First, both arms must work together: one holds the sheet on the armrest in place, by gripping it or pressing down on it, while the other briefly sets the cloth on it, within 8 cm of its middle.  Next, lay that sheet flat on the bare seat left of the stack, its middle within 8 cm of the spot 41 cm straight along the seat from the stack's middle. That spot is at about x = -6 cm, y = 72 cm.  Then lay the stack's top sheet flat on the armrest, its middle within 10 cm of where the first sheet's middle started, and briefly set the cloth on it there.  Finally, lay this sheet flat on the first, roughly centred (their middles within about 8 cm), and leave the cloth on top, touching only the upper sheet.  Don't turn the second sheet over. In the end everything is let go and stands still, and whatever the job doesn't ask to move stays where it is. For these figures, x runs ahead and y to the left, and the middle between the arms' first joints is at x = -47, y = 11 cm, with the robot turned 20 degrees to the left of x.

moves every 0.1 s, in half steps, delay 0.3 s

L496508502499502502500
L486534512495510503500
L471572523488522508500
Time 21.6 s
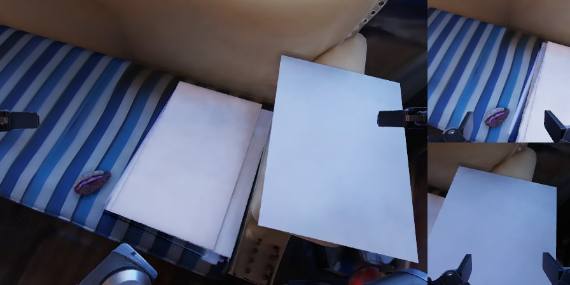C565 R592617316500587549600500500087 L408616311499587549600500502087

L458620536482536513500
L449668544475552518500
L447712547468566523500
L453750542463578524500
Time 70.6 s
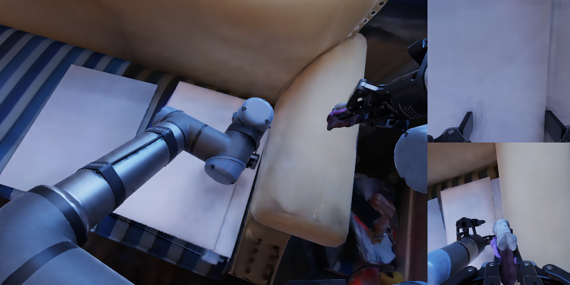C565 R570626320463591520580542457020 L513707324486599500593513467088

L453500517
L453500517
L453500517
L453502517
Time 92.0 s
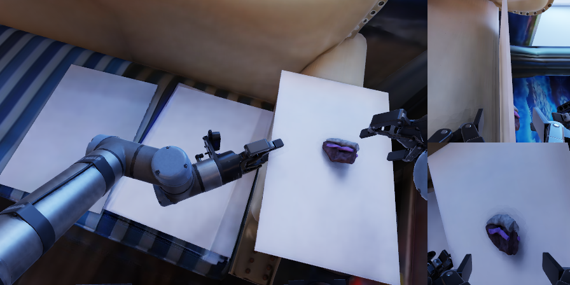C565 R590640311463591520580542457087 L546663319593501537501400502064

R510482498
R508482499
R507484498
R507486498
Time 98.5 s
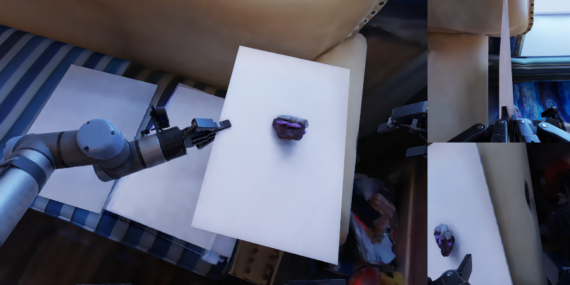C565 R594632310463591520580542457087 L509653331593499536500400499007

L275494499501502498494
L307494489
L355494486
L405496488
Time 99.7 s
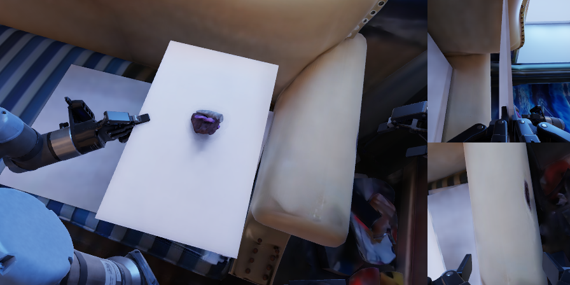C565 R594632310463591520580542457087 L461652334594499534500400498007

L503500503
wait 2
L493500505
L474500520502502501494
L441502542
L401504569
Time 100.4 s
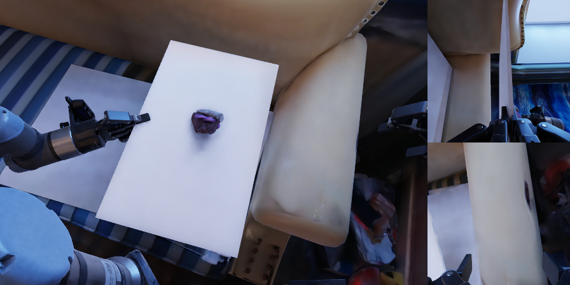C565 R594632310463591520580542457087 L461652335594499534499400499007

L358510594502502501494
L318522613502502504494
L282536622
L321532595
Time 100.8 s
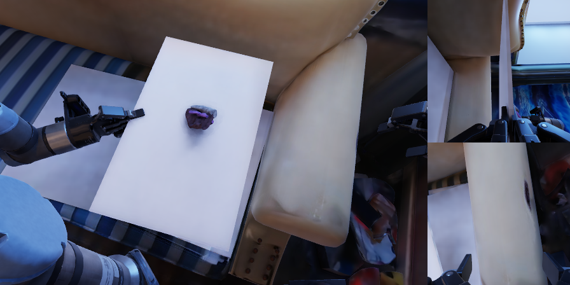C565 R594632310463591520580542457087 L455652339594499534500400498007

L300546596502502504494
L281564591501502506494
L248584590501502506494
L295572567
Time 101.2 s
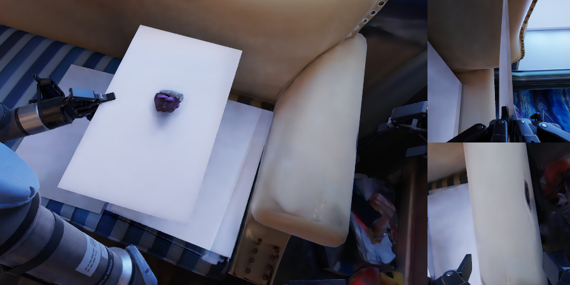C565 R594632310463591520580542457087 L433655353594500533501400497007

L283588557499502504494
L279602546499502504494
L266618536499502507494
L315598523
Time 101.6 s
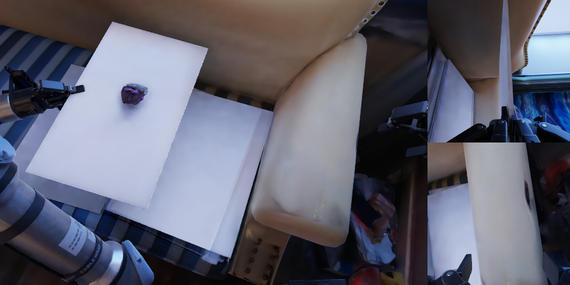C565 R594632310463591520580542457087 L407663364595502532503400497007

L319604511499502504494
L332604501499502504494
L341604493
L359596490499502504494
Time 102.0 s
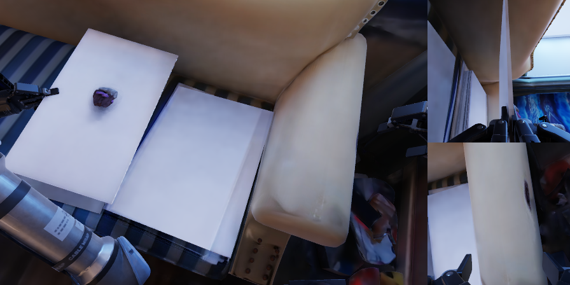C565 R594632310463591520580542457087 L382675369595504531506400497007

L393576489
L429550489
L458530492
L477516494
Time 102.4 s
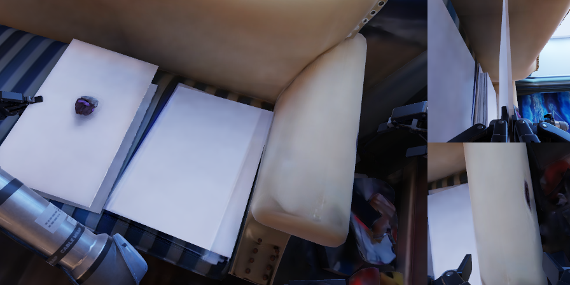C565 R594632310463591520580542457087 L363687369595506531507400497007

L487508494
L492504494
L494502495
L495502496
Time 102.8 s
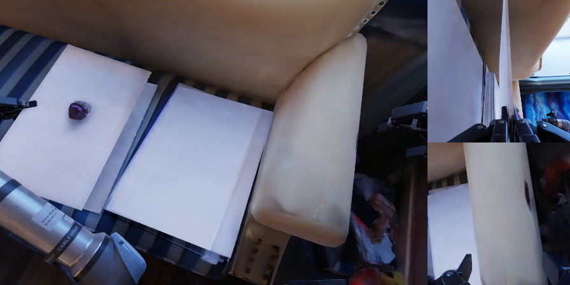C565 R594632310463591520580542457087 L357692369595507530508400497007

L495500496
L495500496
L497500495
L497500495
L497500495
L497500495
L497500495
L498500496
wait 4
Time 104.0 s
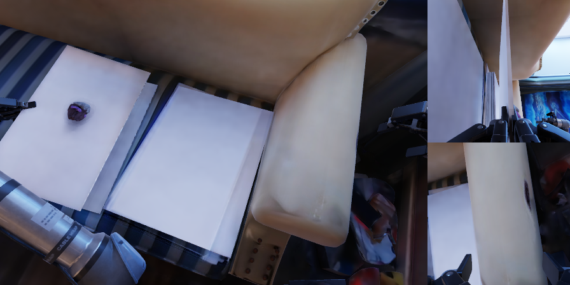C565 R594632310463591520580542457087 L356692368595507530508400497007

hold
L497510507501500506494
L494522511501500508494
L492532517503500512494
L493534518503500512494
L493538518504500511494
L495538516502500510494
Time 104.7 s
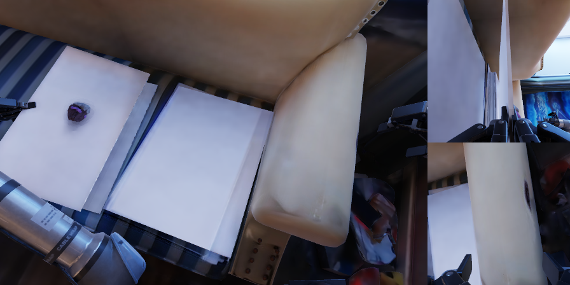C565 R594632310463591520580542457087 L356693369595508530510401497007

L497540513502500507494
L498542512
L499542507500500503530
L501542506500500500530
